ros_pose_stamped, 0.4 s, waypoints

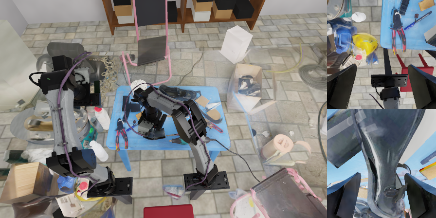R 315 0 56, -11 -1 -99, 40 92 -5, 72. L 274 273 294, 43 -3 -90, -2 -100 3, 87. Camera -181 -24 940, 54 -2 -84, -6 -100 -1
right_pose: {position: {x: 0.3150, y: -0.0004, z: 0.0565}, orientation: {x: -0.205, y: -0.977, z: 0.015, w: 0.051}}
right_gripper: {position: 0.0723}
left_pose: {position: {x: 0.2745, y: 0.2728, z: 0.2945}, orientation: {x: 0.975, y: -0.005, z: 0.222, w: 0.015}}
left_gripper: {position: 0.0870}

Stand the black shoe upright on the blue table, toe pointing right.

right_pose: {position: {x: 0.3161, y: 0.0006, z: 0.0421}, orientation: {x: -0.206, y: -0.977, z: 0.010, w: 0.048}}
right_gripper: {position: 0.0722}
